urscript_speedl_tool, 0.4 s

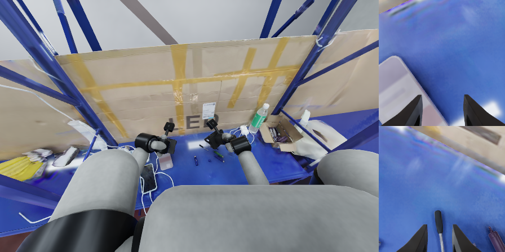R 100 551 427, -54 66 52, 73 6 68, 19. L -103 541 376, 18 83 53, 96 -2 -29, 32. Base. Camera 652, 0 72 70, 100 1 0

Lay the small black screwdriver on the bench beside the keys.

speedl(in_tool([0.018, -0.007, -0.055, 0.08, 0.14, -0.04]), a=5) # right
rq_move(197) # right
speedl(in_tool([0.000, 0.000, 0.000, 0.00, 0.00, 0.00]), a=5) # left
rq_move(164) # left
set_base([0.000, 0.000, 0.000])
